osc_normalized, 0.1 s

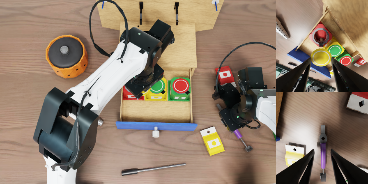R 254 -235 27, 10 6 -99, 48 -88 -1, 40. L 323 36 122, 0 -1 -100, 68 -73 1, 51. Camera 11 34 915, 35 2 -94, 1 -100 -2

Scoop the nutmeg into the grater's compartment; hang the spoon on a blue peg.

[0.004, -0.003, -0.018, -0.003, -0.002, 0.003, 0.13, 0.000, 0.000, 0.000, 0.000, 0.000, 0.000, -0.04]
